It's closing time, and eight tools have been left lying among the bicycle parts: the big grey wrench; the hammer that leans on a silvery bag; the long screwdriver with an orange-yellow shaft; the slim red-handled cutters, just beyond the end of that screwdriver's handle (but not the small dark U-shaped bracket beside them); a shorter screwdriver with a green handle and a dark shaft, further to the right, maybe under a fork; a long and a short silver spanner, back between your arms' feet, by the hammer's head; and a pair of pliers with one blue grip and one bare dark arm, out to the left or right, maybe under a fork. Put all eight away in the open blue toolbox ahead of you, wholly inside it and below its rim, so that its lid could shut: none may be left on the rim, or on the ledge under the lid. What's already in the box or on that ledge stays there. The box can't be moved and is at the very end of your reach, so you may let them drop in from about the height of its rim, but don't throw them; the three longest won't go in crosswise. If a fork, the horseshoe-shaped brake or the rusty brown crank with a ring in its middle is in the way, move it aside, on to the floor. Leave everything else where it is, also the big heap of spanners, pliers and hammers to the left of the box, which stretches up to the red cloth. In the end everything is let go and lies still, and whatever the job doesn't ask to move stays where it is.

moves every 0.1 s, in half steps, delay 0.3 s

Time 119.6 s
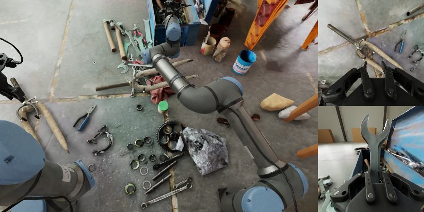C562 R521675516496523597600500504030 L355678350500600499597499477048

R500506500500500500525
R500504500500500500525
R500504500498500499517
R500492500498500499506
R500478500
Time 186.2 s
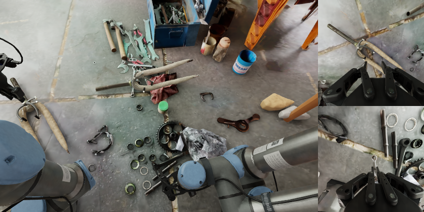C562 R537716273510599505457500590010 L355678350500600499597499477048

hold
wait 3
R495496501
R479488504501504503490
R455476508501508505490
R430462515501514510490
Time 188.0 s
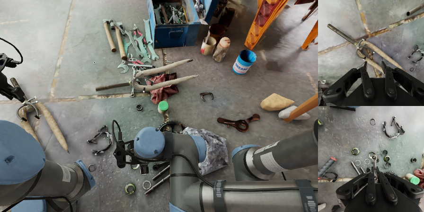C562 R482688299484598510494489599010 L355678350500600499597499477048

R363436763512548533490
R387444787512550533490
R437466691508532521490
R461474701511532521490
R478474735514536523490
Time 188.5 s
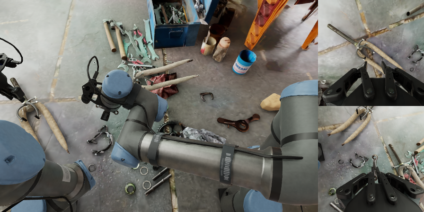C562 R448672353466590527533485593010 L355678350500600499597499477048

R482476714512532522490
R508486713512532519490
R533488738514534523490
R531486714514532520490
R554498707513530517490
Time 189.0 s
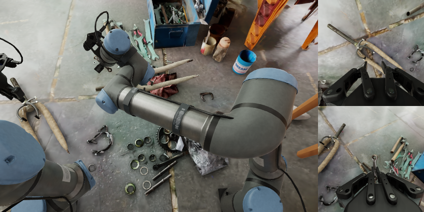C562 R442667396461582542556484581010 L355678350500600499597499477048

R581500721516534519490
R577498700515530518490
R598506682513530517490
R621508689516532517490
R611506671514528516490
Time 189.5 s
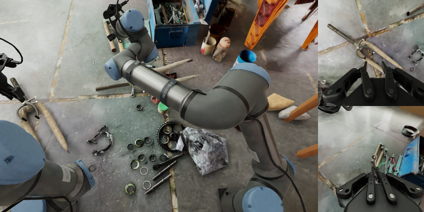C562 R457665451463568563579487560010 L355678350500600499597499477048

R620510649515526514490
R640512647515526514490
R698516689522536518490
R697522658520534517490
R686522628518530516490
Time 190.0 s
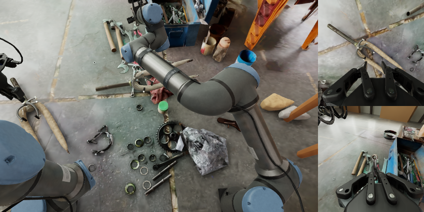C562 R482666487470556577591491541010 L355678350500600499597499477048

R672520603516526512490
R650518580514522508490
R622518558512518507490
R591514539509514505490
R555510522504508505490
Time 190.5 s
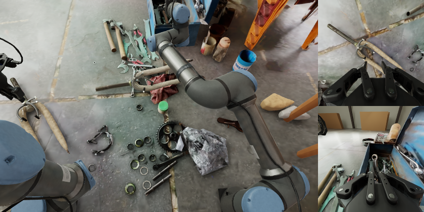C562 R523670516484542590598497518010 L355678350500600499597499477048

R525504508
R506504501
hold
hold
hold
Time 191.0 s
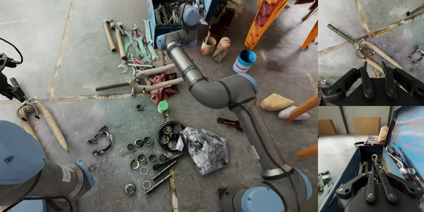C562 R535672521489538592599500512010 L355678350500600499597499477048

R499518502
R501550503
R500564504
R501546503
R499518502
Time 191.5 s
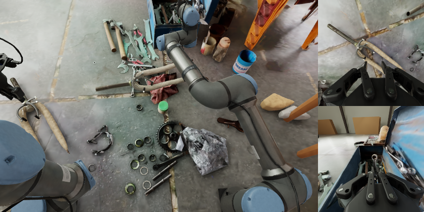C562 R535674521489538592599500512010 L355678350500600499597499477048

hold
hold
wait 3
R500502500500500500540
R500500500500500500540
R500498500500500500540
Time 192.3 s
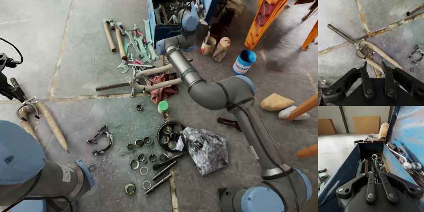C562 R535680521489538592599500512010 L355678350500600499597499477048

R500498500500500500539
R501486498500500500527
R501474498500500500515
R499472497
R499468497
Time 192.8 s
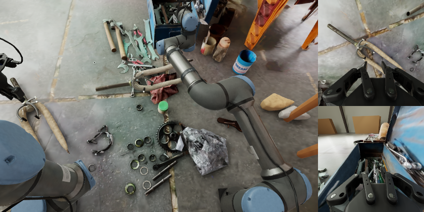C562 R535680521489538592599500512056 L355678350500600499597499477048

R499464497
R499466497
R500478500
R500488500
R500492500
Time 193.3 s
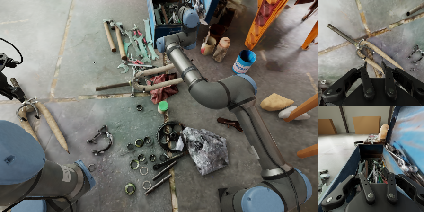C562 R536674521489538592599500512060 L355678350500600499597499477048

hold
hold
hold
hold
hold
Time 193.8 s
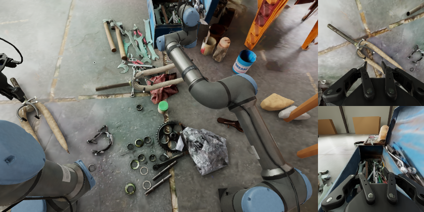C562 R536673521489538592599500512060 L355678350500600499597499477048

R497494498498500499500
R494486491492498498500
R485476482483498497500
R481464470473498498500
R478454456467498496500
R481448439463498496500
R483444424461498495500
R490444412460500497500
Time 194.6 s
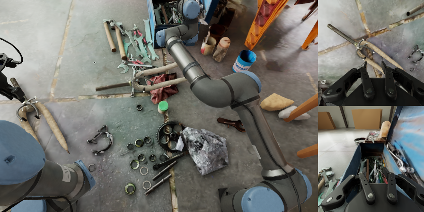C562 R533667516489551585599500513060 L355678350500600499597499477048

R497444405461502495500
R503450403464502494500
R504456409468502495500
R507466424476500497500
R505478449485500498500
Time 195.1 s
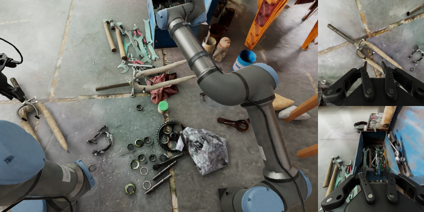C562 R531655497492575566599500513060 L355678350500600499597499477048

R502492478494500499500
R499498495
hold
hold
hold
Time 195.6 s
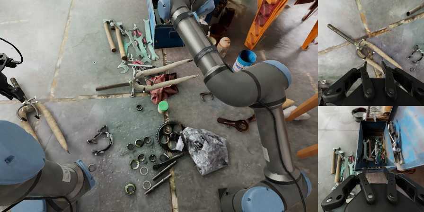C562 R532650487493582557599500513060 L355678350500600499597499477048

hold
hold
hold
hold
hold
